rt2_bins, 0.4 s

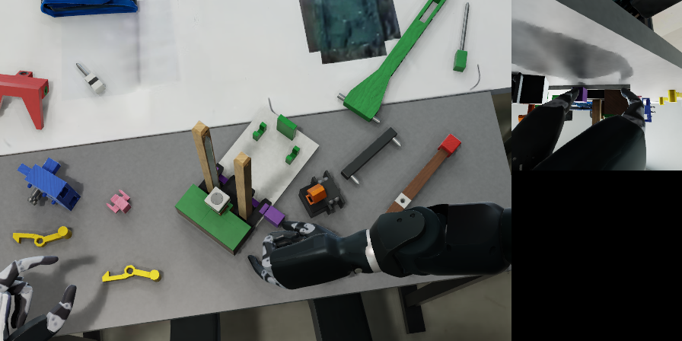R 358 -17 20, 65 47 -60, -60 80 -2, 58, tips 20 83 175, 23 158 190, 2 93 123, -16 98 125, -34 101 121. L 319 250 155, 46 -88 -9, 77 35 53, 35, tips 12 89 170, 14 143 182, 20 94 118, 37 92 111, 53 94 119. Camera 182 26 1018, 27 -3 -96, -11 -99 0

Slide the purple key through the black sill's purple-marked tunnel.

0 127 127 125 126 130 129 74 128 128 128 128 128 128 128 128 128 128 128 128 128 128 128 128 128 128 128 128 128 147 128 128 128 128 128 128 128 128 128 128 128 128 128 128 128
